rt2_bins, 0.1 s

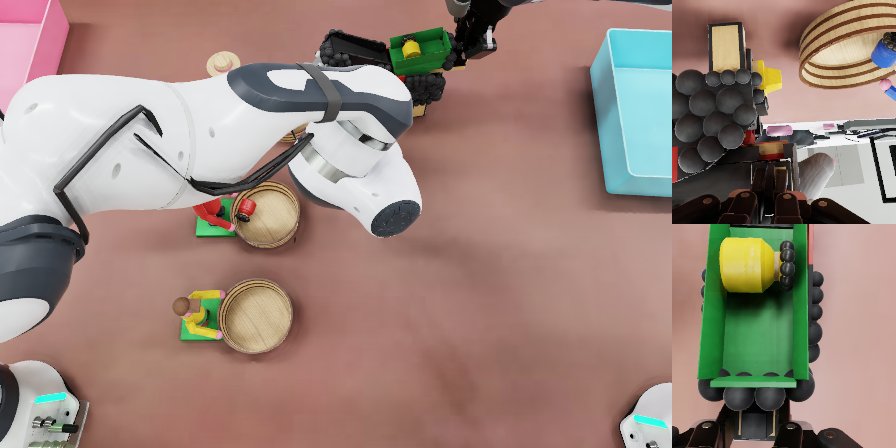R 631 -188 143, -5 22 -97, 98 19 -1, 31. L 543 25 152, 88 23 -42, -20 97 12, 7. Camera -4 -1 896, 36 3 -93, 3 -100 -2

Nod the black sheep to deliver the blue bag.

0 128 128 128 128 128 128 122 128 128 128 128 128 128 255
